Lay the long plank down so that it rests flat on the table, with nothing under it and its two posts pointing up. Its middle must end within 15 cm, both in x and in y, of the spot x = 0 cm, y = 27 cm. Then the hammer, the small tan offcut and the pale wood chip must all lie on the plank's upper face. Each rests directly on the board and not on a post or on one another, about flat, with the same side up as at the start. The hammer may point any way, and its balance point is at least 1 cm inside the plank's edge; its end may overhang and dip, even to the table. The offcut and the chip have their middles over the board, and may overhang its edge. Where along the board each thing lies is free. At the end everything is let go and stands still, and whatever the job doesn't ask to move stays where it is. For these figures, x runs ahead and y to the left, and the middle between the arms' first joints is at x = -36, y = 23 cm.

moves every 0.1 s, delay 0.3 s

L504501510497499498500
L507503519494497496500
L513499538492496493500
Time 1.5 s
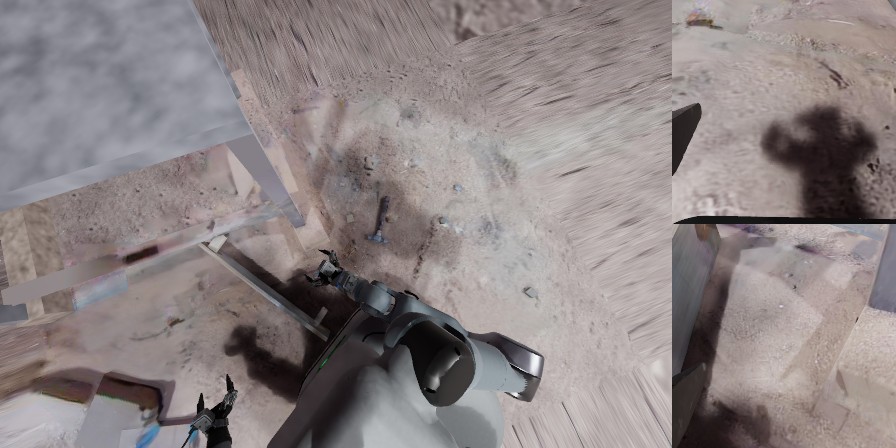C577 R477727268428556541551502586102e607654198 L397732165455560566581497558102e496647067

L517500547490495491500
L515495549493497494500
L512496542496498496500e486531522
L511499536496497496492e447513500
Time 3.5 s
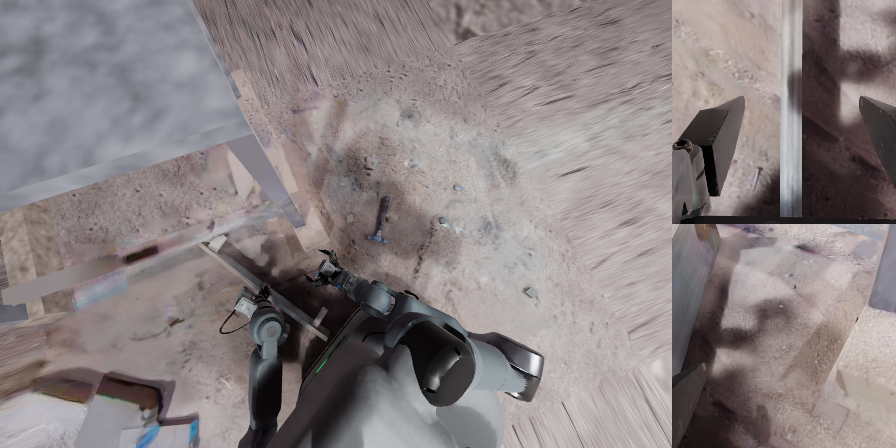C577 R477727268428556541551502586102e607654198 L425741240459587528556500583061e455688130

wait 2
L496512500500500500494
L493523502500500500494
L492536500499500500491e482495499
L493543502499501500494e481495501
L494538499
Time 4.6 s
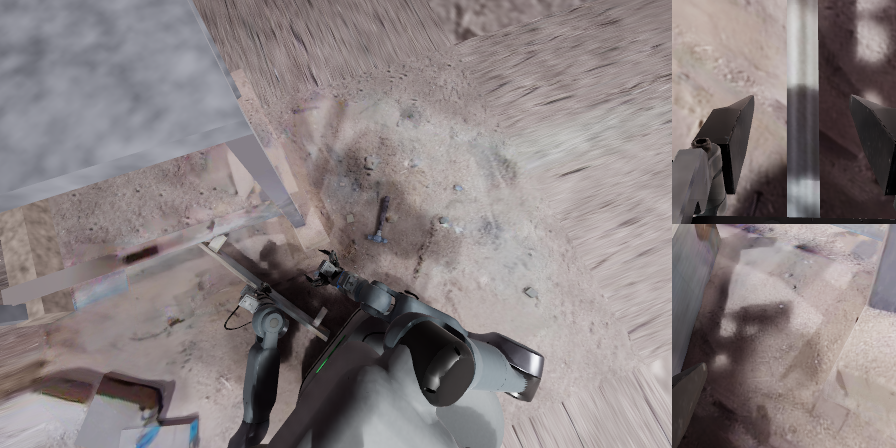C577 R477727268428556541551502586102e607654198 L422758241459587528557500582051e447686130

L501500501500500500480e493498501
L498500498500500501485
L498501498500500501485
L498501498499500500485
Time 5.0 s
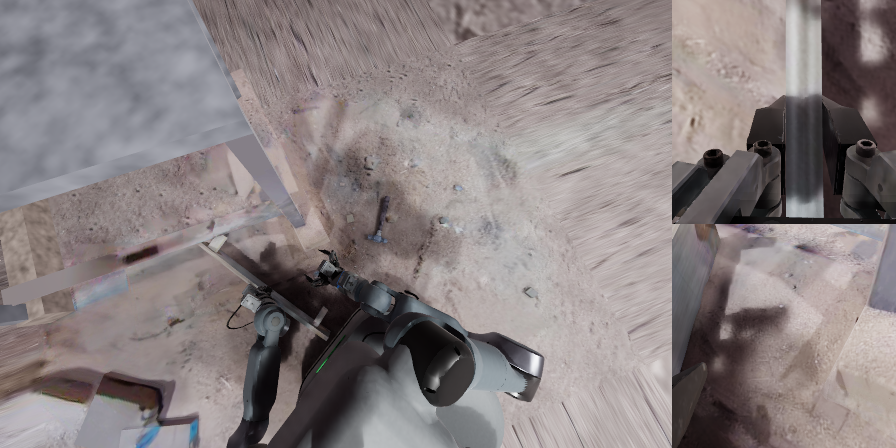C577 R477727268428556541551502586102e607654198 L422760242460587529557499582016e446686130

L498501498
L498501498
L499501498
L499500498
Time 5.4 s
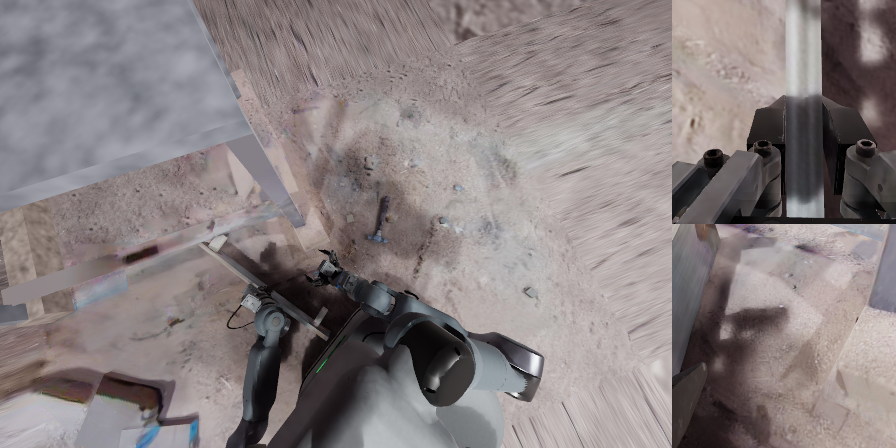C577 R477727268428556541551502586102e607654198 L422760242460587529557500582016e446686130

L499500498
L499500499
hold
hold
L497495500500497500490
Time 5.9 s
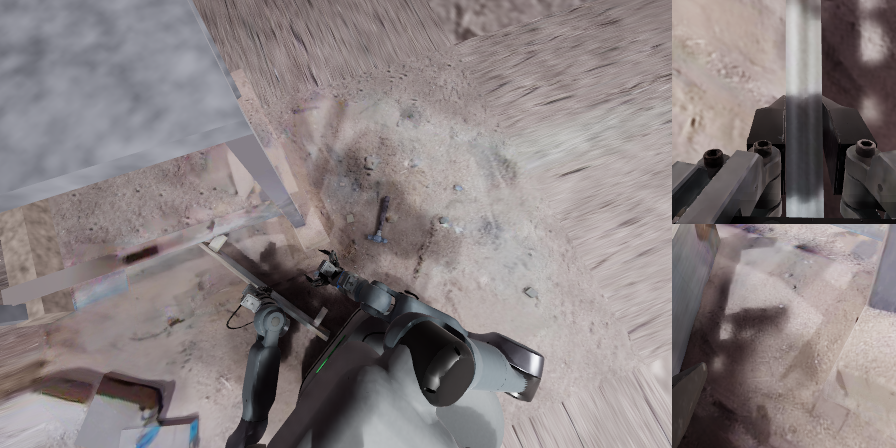C577 R477727268428556541551502586102e607654198 L422760241460587528557500582016e446686130

L495489501500495500490
L492489505501491500490
L492490513503489500490
L493490520504486499490
L489491519504484499490
L487492518504485500490
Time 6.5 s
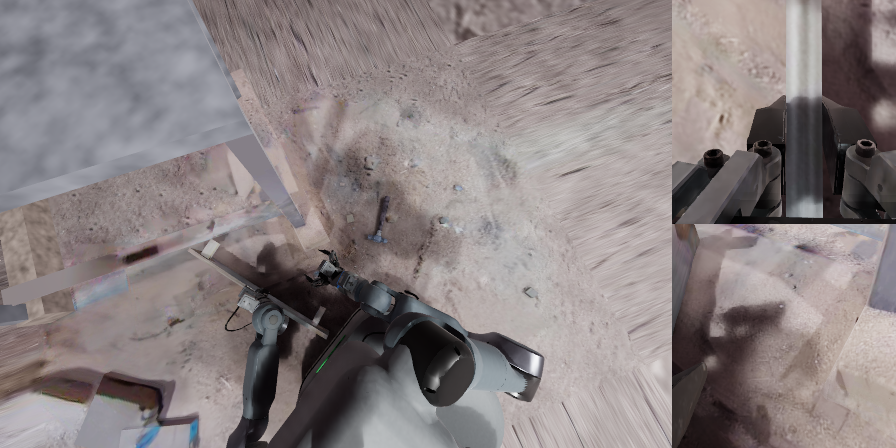C577 R477727268428556541551502586102e607654198 L418760238456587521549504587016e447686133

L489494516503487500490
L494497516503491500490e496498519
L496499516504494500490e492497515
L499500514503498500514
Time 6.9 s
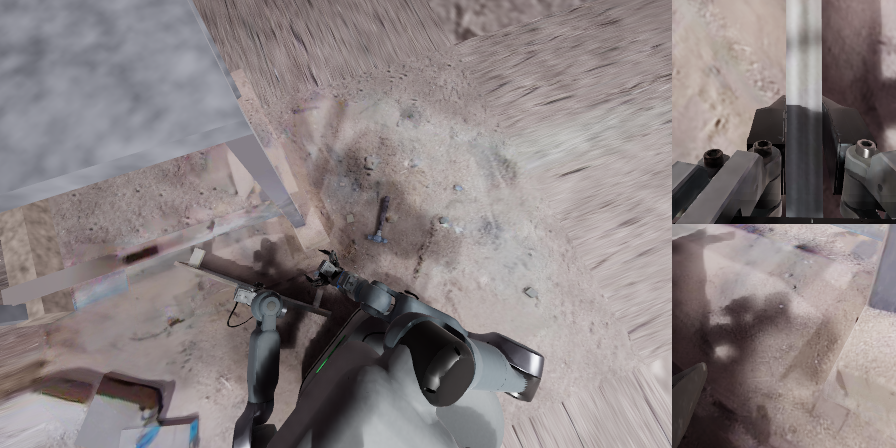C577 R477727268428556541551502586102e607654198 L413759240452587511528503596016e451688141

L500502512503500500506
L500501507506501499500
L503499502509501497500
L503499496513500496500e490498465
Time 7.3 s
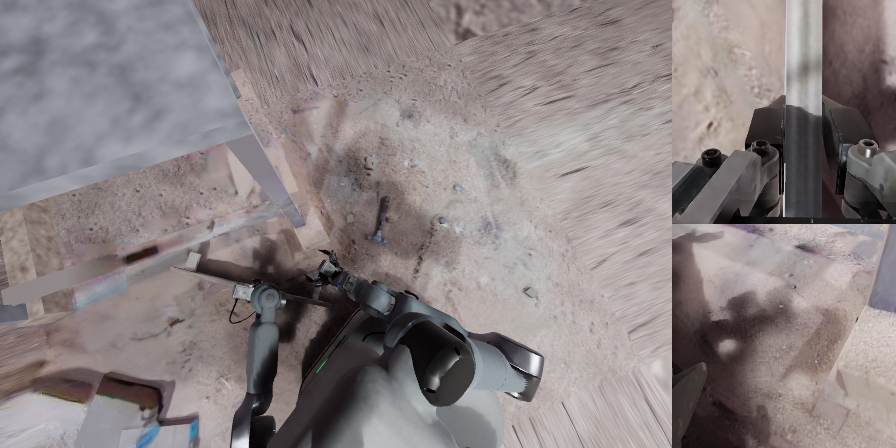C577 R477727268428556541551502586102e607654198 L411761242451587508520502598021e450687145

L503497494517500496500e490496456
L502498490520501496500
L504499487523501494500
L501502482523501494500
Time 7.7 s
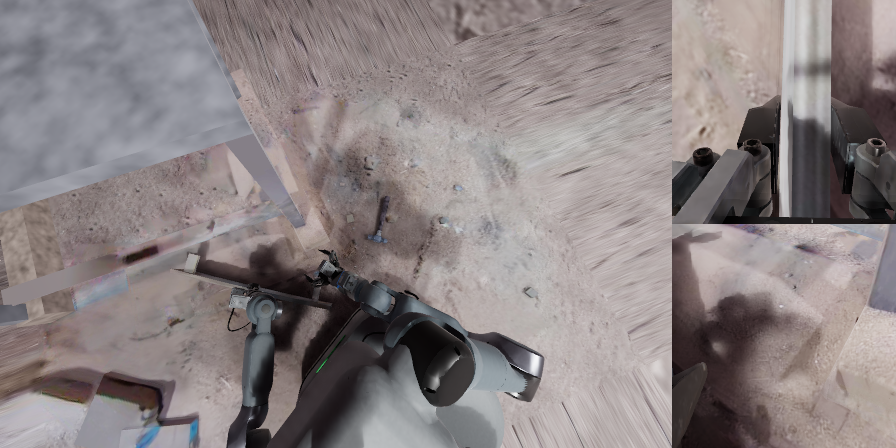C577 R477727268428556541551502586102e607654198 L409761240453586519520490597022e448686135

L501503482524501494500
L501505484523500494500
L501506485521500495500
L500510486518500495500
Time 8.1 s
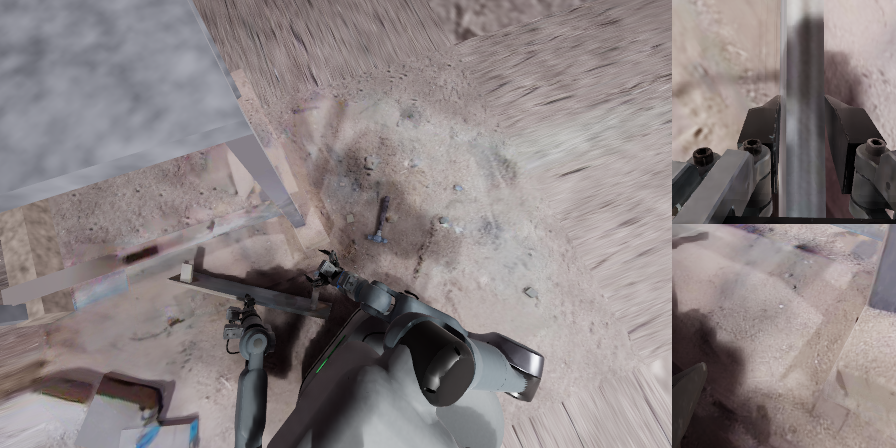C577 R477727268428556541551502586102e607654198 L408763232459579545520459589022e447682111

L499515484516500496500
L499519486511500498511e514500492
L500522487505500498511e513503499
L501518495504499499514
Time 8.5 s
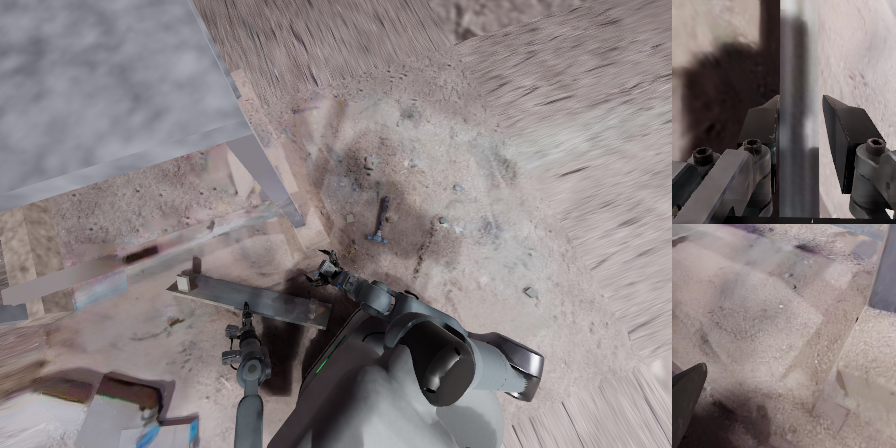C577 R477727268428556541551502586102e607654198 L407767224464566566516435574022e450676097

L501515501504499500508
L502512504503500500511
L502510507503501499507
L500502503503501500505
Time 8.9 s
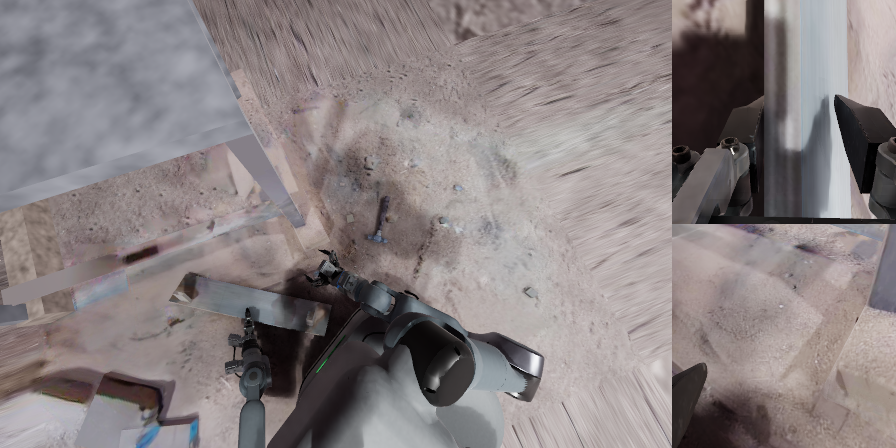C577 R477727268428556541551502586102e607654198 L406778217464563569515431571037e453676095

L499496497503500500500
L498493492504500500500
L498492491504500500500
L497492492503500500500
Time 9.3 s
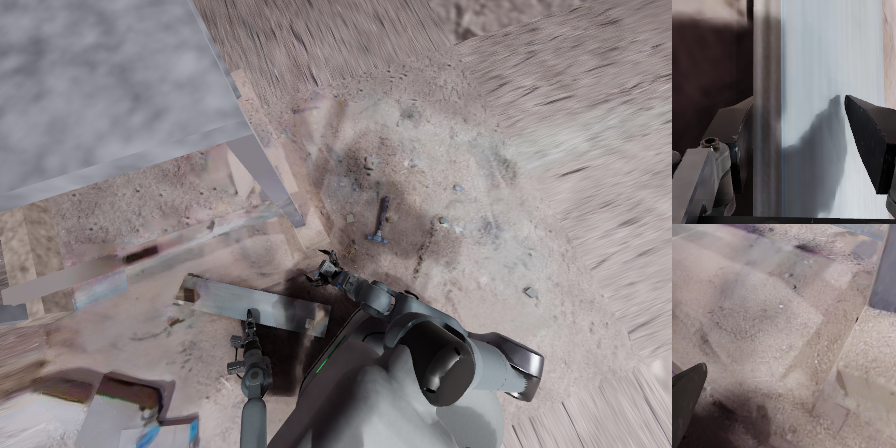C577 R477727268428556541551502586102e607654198 L405784214465564568515432571046e454677096

L498492493503500500500
L501494498
L503495504
L503494508
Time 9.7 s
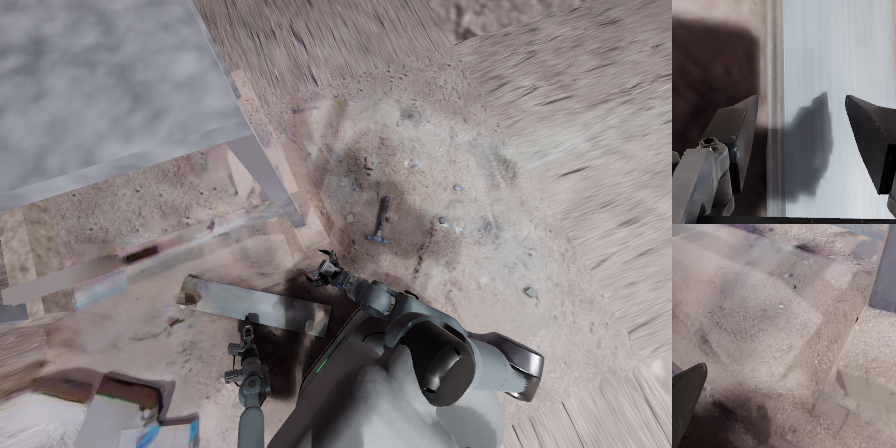C577 R477727268428556541551502586102e607654198 L403783207464563569515431571047e453674093

L503494508
L503496506
L502498504
L501499502
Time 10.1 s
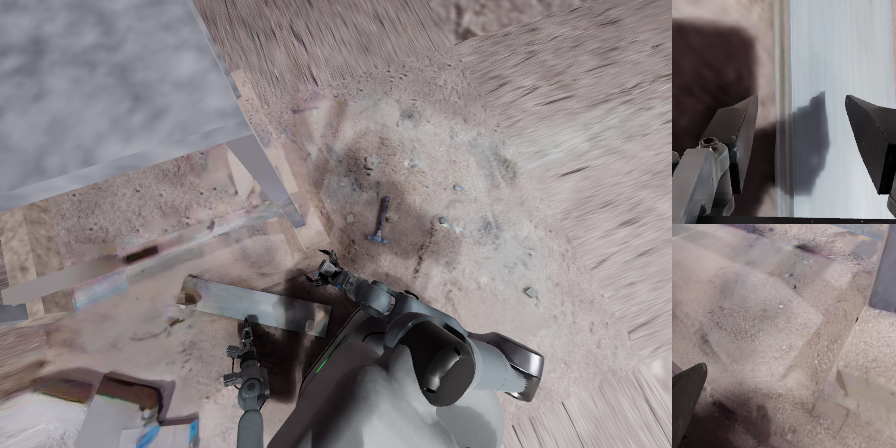C577 R477727268428556541551502586102e607654198 L403782206464562570515430570047e453673091

L501499501
hold
hold
hold
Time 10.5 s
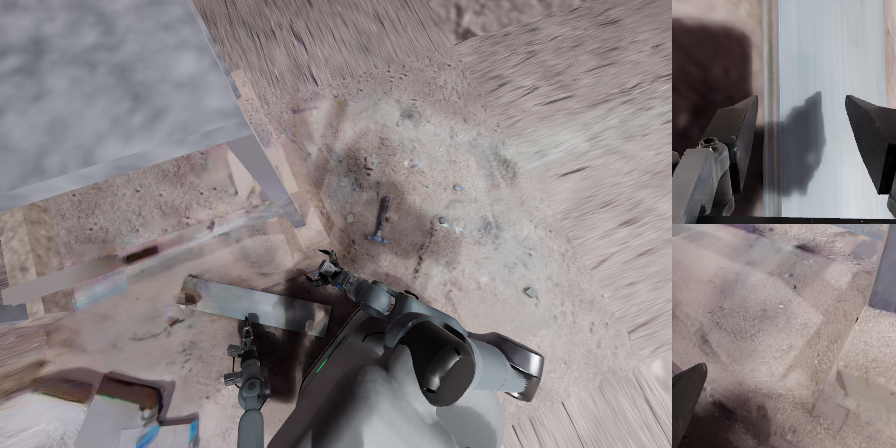C577 R477727268428556541551502586102e608653200 L404782207465562570515429569047e453673091

hold
R506503503499495498500 L500490500
R512506506498491496500 L500479500
R523510513498485493500 L498464495499501501500
R529514514497480491500 L497455490498503502500
R537517520498477488500 L496454477492510507500
R540519521498475487500 L496458467486516511500
R543520523500474487491 L495461462484517514500e473448469
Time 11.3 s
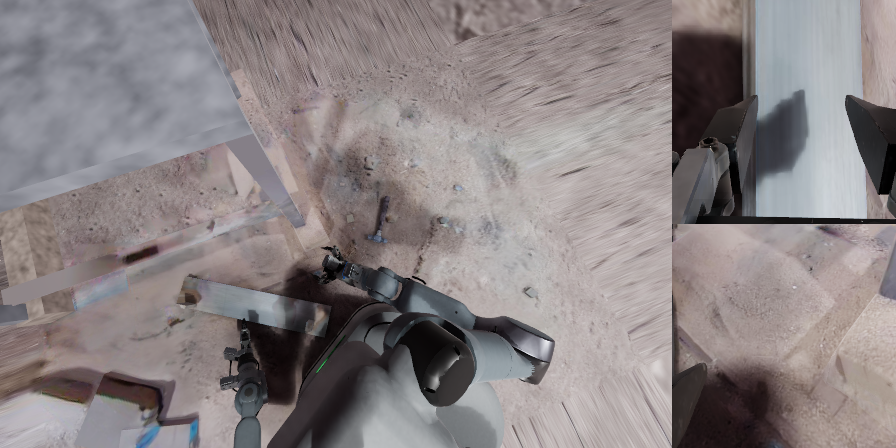C577 R482730270426562526535503594102e613649212 L403772205465563569515431571047e451668085

R543520525501474487491 L496463464486517515500e476448474
R544521524502474486485 L498465465487517517500
R542520526503474487489 L497465465488517519500
R542520525504474487484 L499465467492516520500
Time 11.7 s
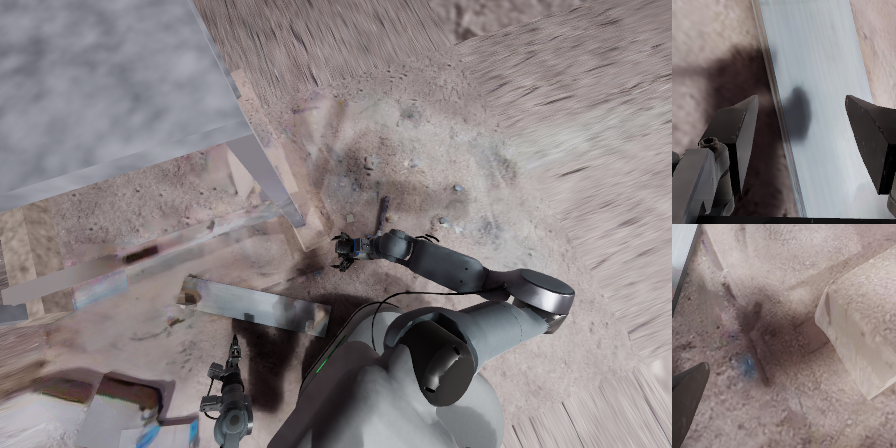C577 R498737277433574497498502600097e617638239 L401756191467570563541450577047e441649073

R544520525505474488489 L498467466494516521500
R543519524506474489485 L500475467496513518500
R544520524507474489490 L501479470498511516500
R542520523508474490487 L503487475499508511500
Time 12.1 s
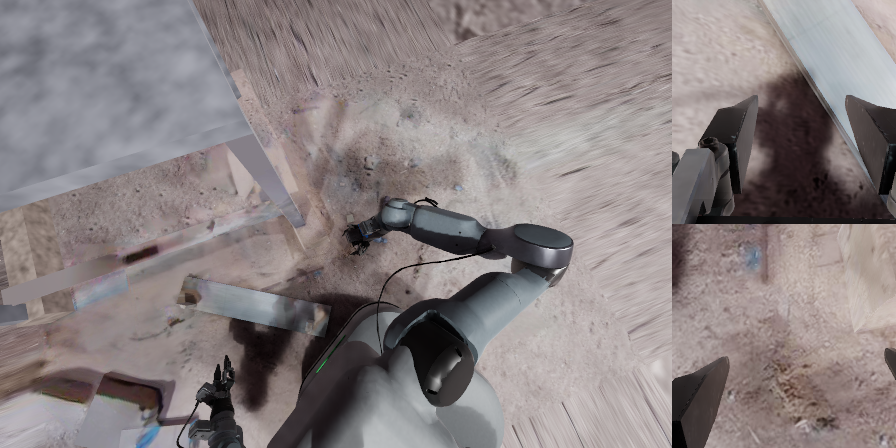C577 R514744286453585478460501592079e612628262 L398742176460569561569478569047e430626067

R542520523509474490491 L502492481499506507500
R542519523510474492495 L500497489499503504500
R541518523510474493500 L500501494
R537516520509477494500 L501502498
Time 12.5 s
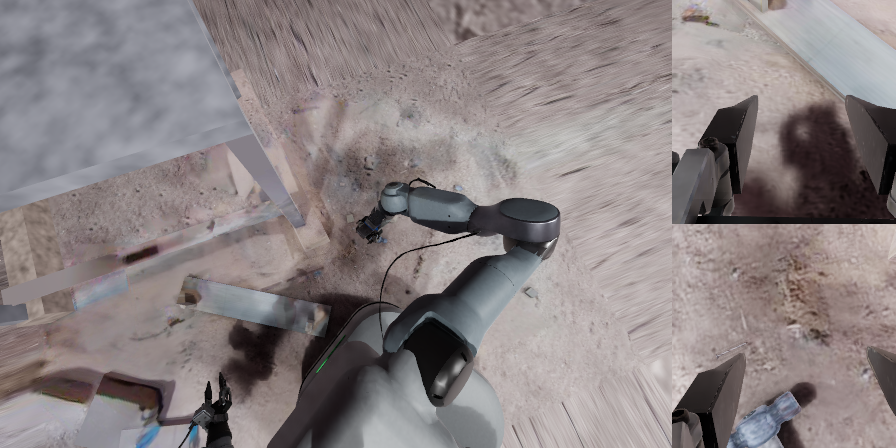C577 R534754296479594475424500565061e605623275 L397732166455560566581496559047e422611069

R530514517508481496500 L501502498
R523510513506486498500 L501501498
R517507508504490499500 L501501498
R510504504502495499500
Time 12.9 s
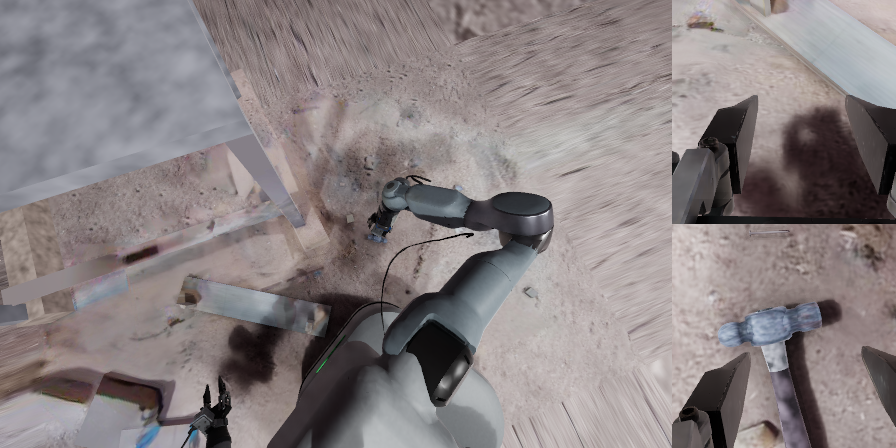C577 R549760305494599484406500535060e603622277 L397732165455560566581497558047e421609069

R505502500
hold
hold
hold
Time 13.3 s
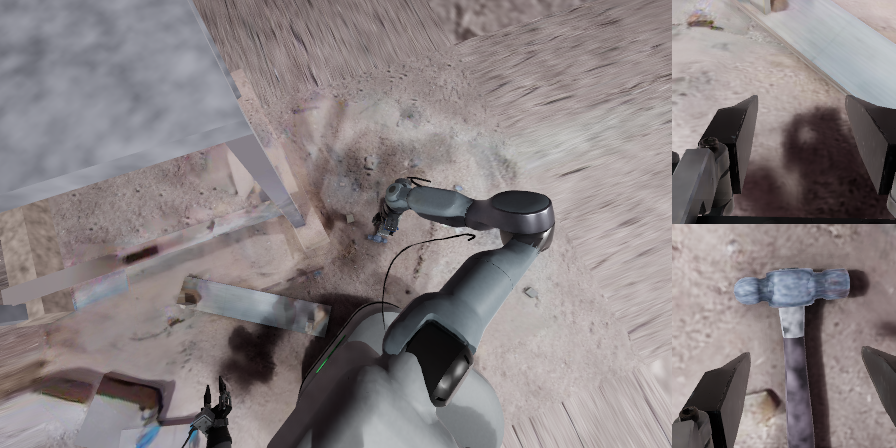C577 R553762307496599487404500527060e603622277 L397732165455560566581497558047e421609069

R502510501498499500500
R503519503496499501500
R504532506494501502492
R505539510493501502492
R505541508494501501492
R504538507497501500500
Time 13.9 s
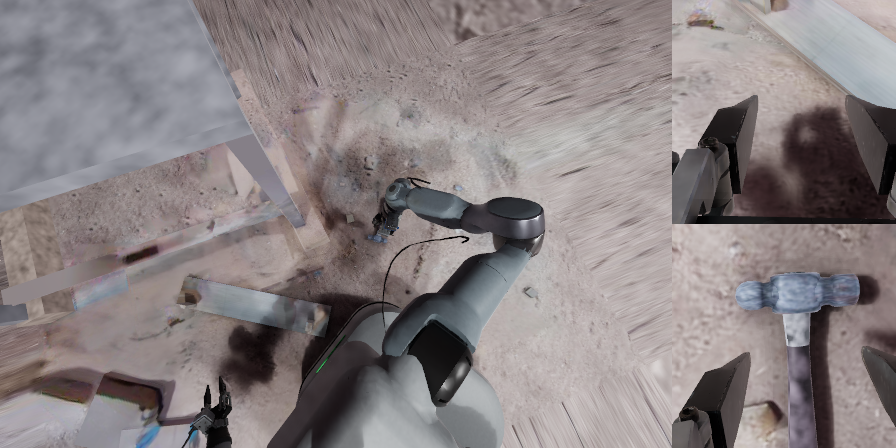C577 R554768307495598482403500525059e602629275 L397732164455560566581497558047e421609069

R502529504e481520504
R500521501e486509506
R502509502500501500460
R501503500500501500460
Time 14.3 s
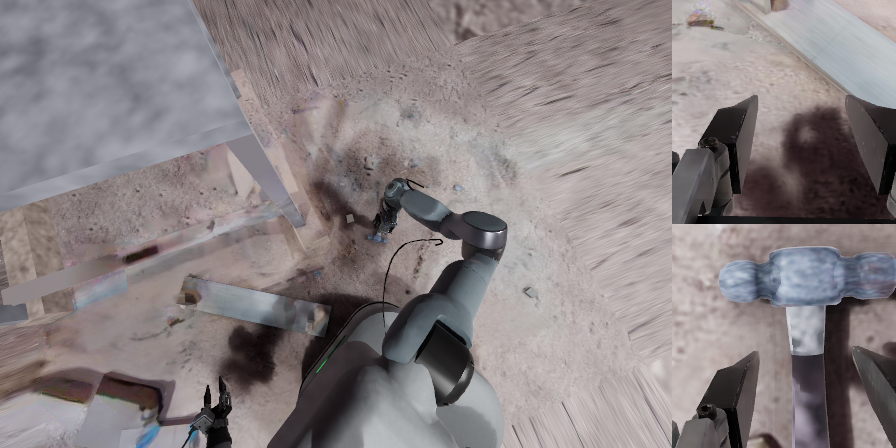C577 R555785308494597475403500525051e594647272 L397732164455560566581497558047e421609069

R500500501500500500461
R500500500500500500479
R500500500500500500481e498493508
R500500501500500500481e497492510
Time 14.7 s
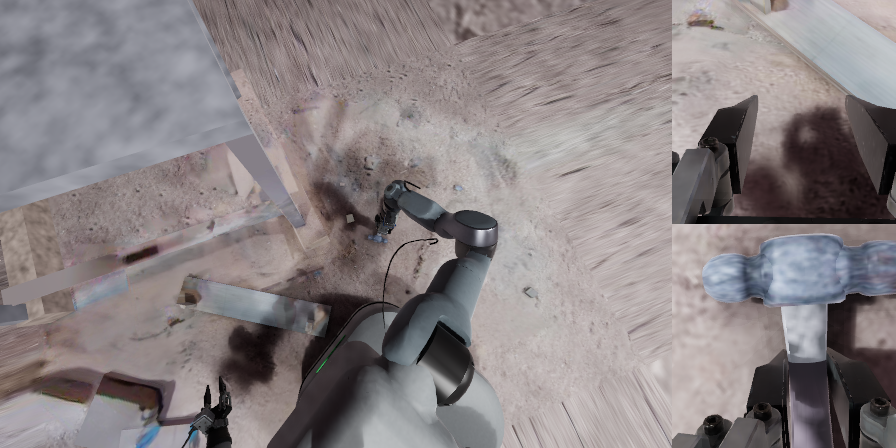C577 R555787308493597475403500526020e592648274 L397732164455560566581497558047e421609069

R500493500500500500481
R499486500
R496474498
R492467495
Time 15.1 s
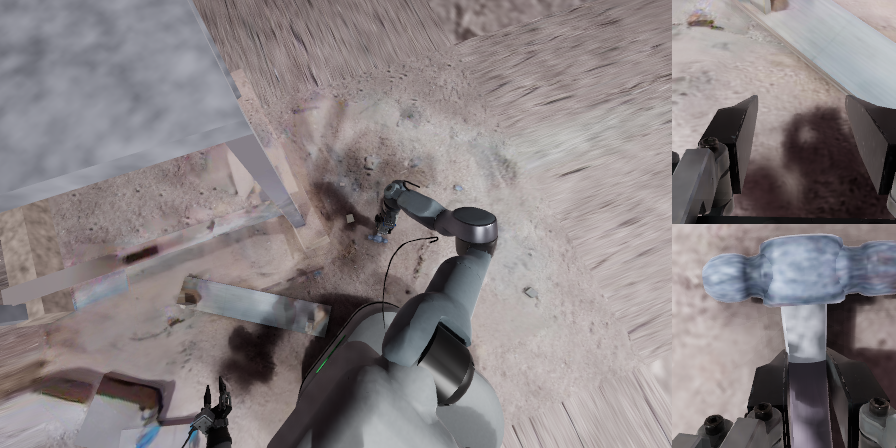C577 R555786308493597475403500526020e592645276 L397732164455560566581497558047e421609069

R489469491
R489475489e505469512
R493487491e501480510
R498495496
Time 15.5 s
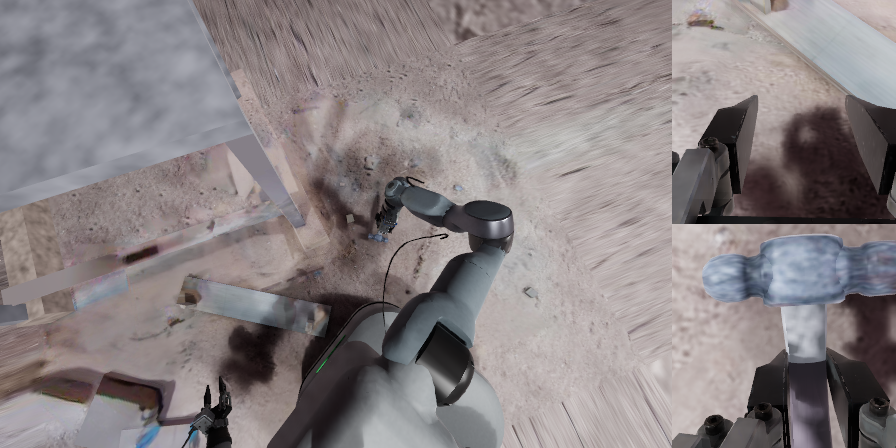C577 R554777308493597476404500527020e596638278 L397732164455560566581497558047e421609069

R499499498
hold
hold
hold
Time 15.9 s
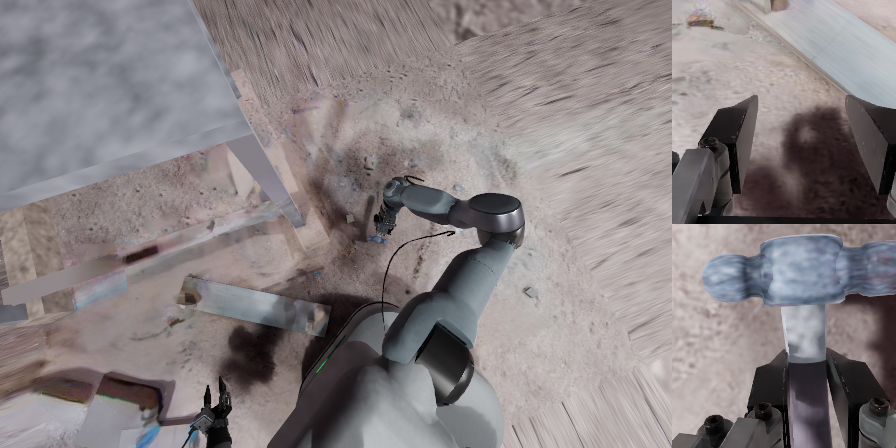C577 R552772305494597475403500525020e597632280 L397732164455560566581497558047e421609069

hold
hold
hold
hold
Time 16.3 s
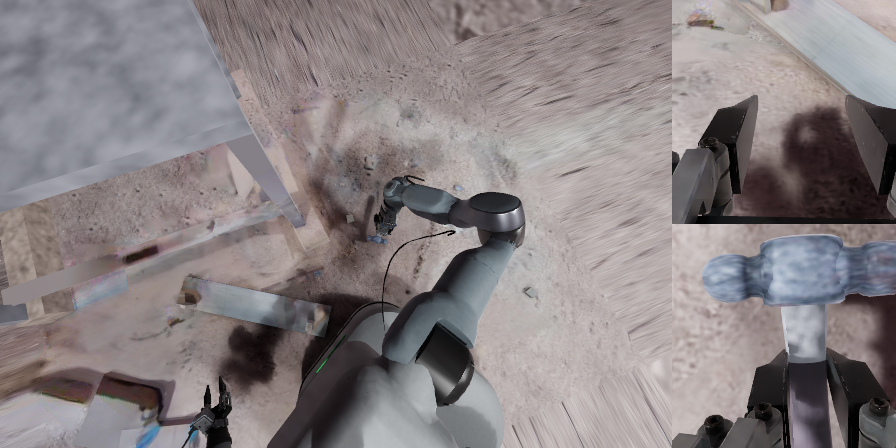C577 R552772305493597475403500526020e597631280 L397732164455560566581497558047e421609069

R491497493
R484494486
R472489473
R466486466
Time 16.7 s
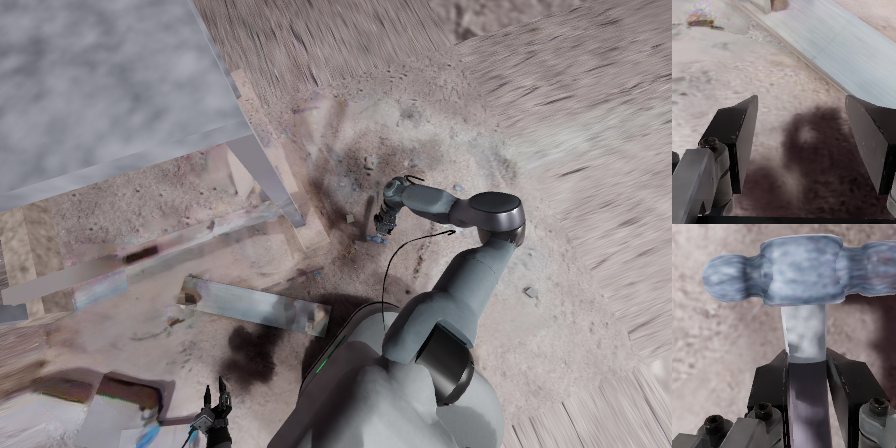C577 R551772305493597476404500526020e597630280 L397732164455560566581497558047e421609069

R455482458
R452481454
R450480452499500501490
R447480453
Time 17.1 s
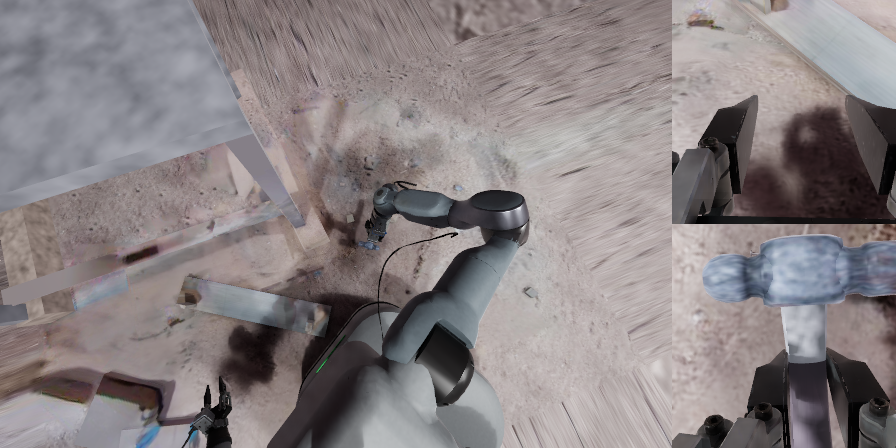C577 R538766293494597476404500527020e597629281 L397732164455560566581497558047e421609069

R446480453
R446480454
R447481455
R445481455499500502490
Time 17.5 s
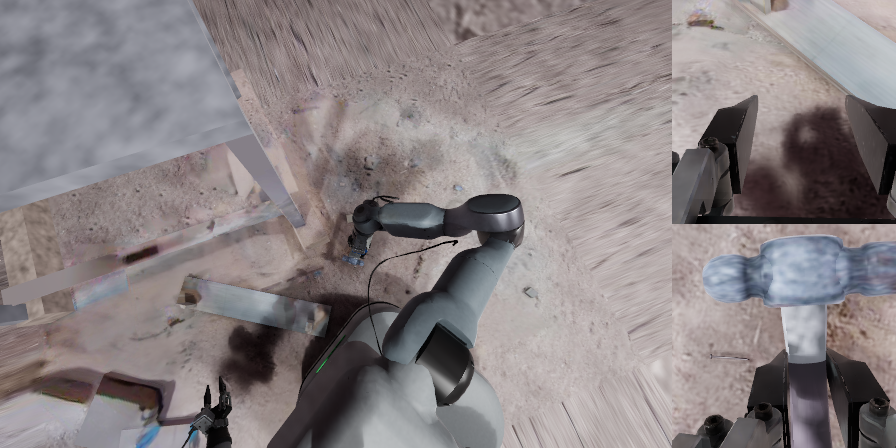C577 R521760278494597476404501528020e596633280 L397732164455560566581497558047e421609069

R445482456
R446484456
R445487456
R444489456499500501490
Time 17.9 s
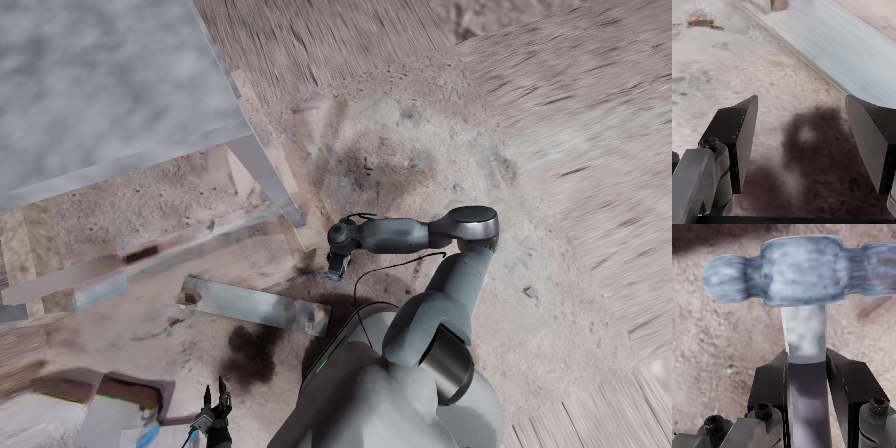C577 R498752258493597476404501529020e587649277 L397732164455560566581497558047e421609069

R444495456
R445500457e444530497
R449511458500501500490e444525495
R451519461
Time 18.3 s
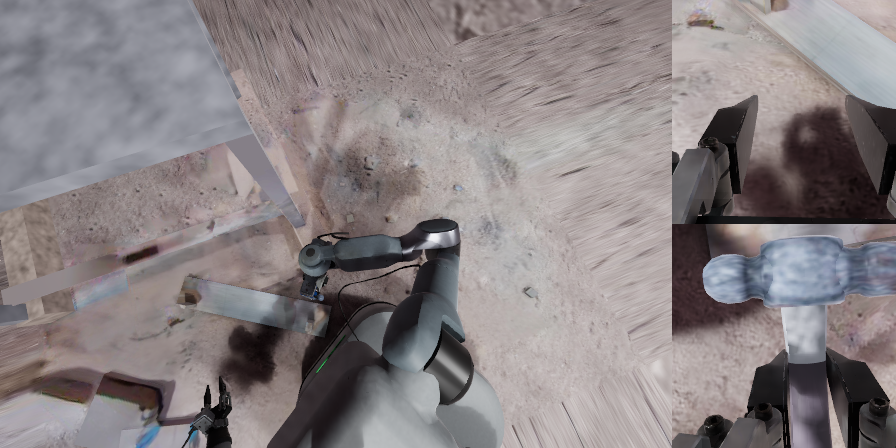C577 R479749243493597476404500529020e573663273 L397732164455560566581497558047e421609069

R458534463
R464544467
R478552478
R487553484499501499490
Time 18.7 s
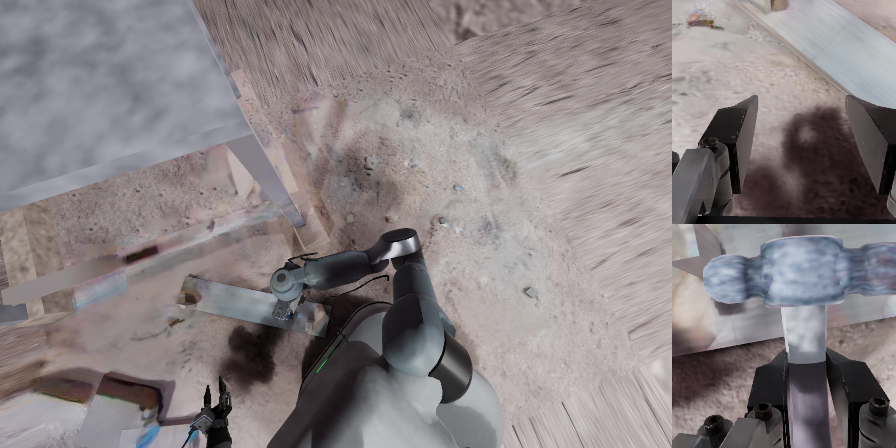C577 R459754226491597476405499530020e552674268 L397732164455560566581497558047e421609069

R496546492
R501537493
R501525496
R501517496
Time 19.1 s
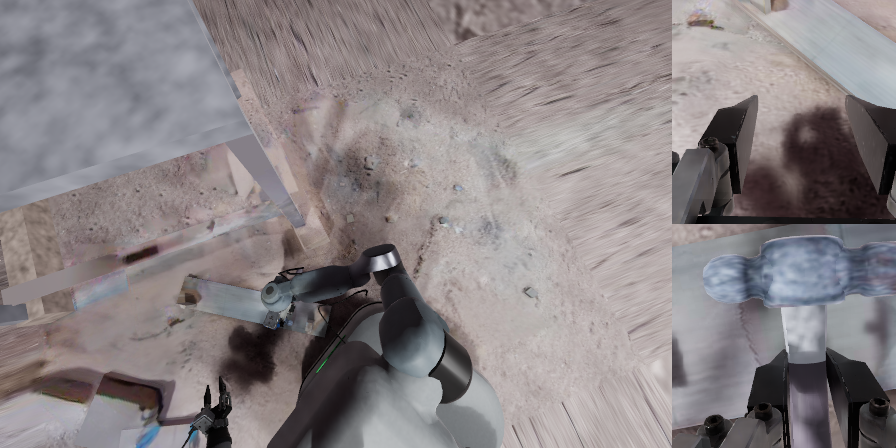C577 R449775217491597475405499531020e541681258 L397732164455560566581497558047e421609069

R501509496500500499525
R500503495500499500525
R500500495500499500521
R501501498500500500506
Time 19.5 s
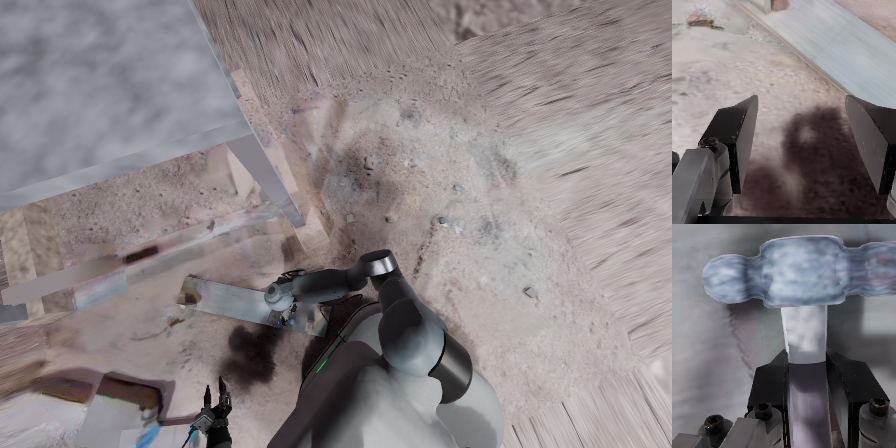C577 R449782218492597476405500532021e540683255 L397732164455560566581497558047e421609069

R501501498
R501501498
R501501498
hold
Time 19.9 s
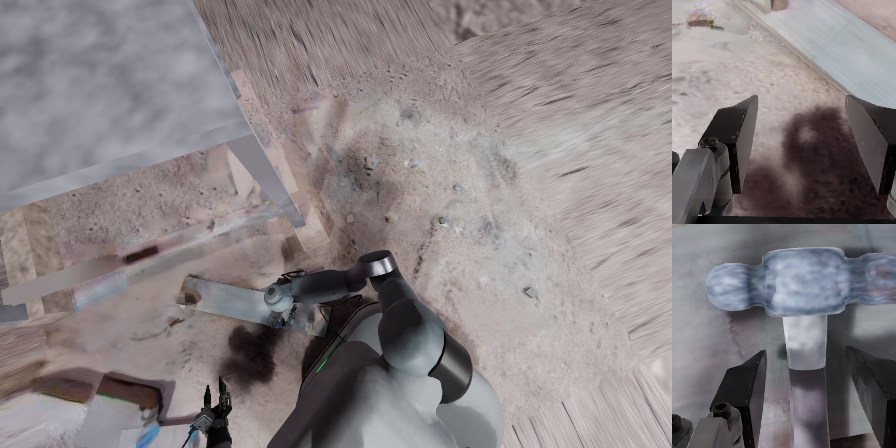C577 R449782217492597476405500531043e539683255 L397732164455560566581497558047e421609069

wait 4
R500488500
R500476500
R507463512499501501500
R514456525500503501500
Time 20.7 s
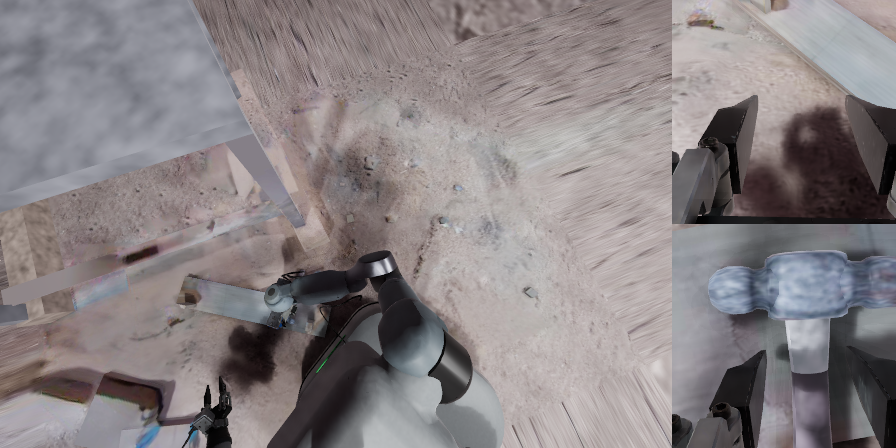C577 R449782216492597476405500532043e540683255 L397732164455560566581497558047e421609069

R526461541499509501500
R533467544497513502500
R540475553499515501500
R538476552499514501500
